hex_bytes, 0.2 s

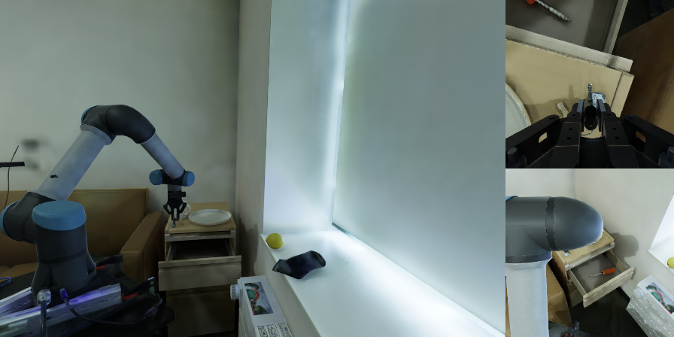R -432 460 1347, 0 100 -1, -89 -1 -46, 14. Camera 713, 0 13 99, 100 -1 0

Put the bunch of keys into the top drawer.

8007FF76B800800800FFF
